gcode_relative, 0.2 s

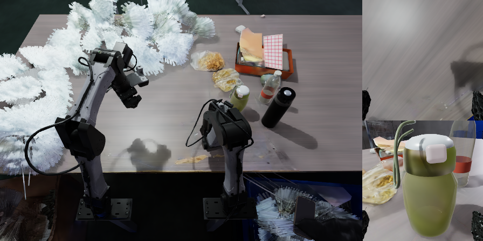R 439 -284 89, 77 -64 -4, -64 -77 -5, 93. L 382 157 228, 19 -4 -98, -79 -60 -13, 93. Camera -171 -45 912, 54 -1 -84, -1 -100 1

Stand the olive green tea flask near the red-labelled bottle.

T1 G91 G1 X-0.9 Y-0.2 Z0.6 A0.0 B0.0 C0.0 S94.0
T2 G91 G1 X0.0 Y0.0 Z0.0 A0.0 B0.0 C0.0 S94.0
